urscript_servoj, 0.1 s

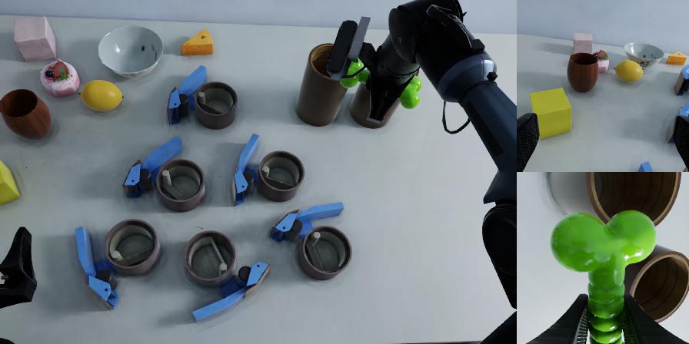R joints 13 109 -97 -15 64 -52, 453 -249 183, 40 -15 -90, 85 -31 43, 23. L joints -2 -1 -1 3 21 -9, 177 306 173, 97 4 -23, 6 -99 10, 100. Camera 8 5 704, 46 -8 -88, -2 -100 9
servoj([0.2278, 1.9111, -1.6852, -0.2661, 1.1087, -0.8998]) # right
rq_move(197) # right
servoj([-0.0364, -0.0170, -0.0138, 0.0506, 0.3735, -0.1606]) # left
rq_move(0) # left

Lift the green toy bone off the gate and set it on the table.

servoj([0.2789, 1.8470, -1.5031, -0.3512, 1.0988, -0.5350]) # right
rq_move(224) # right
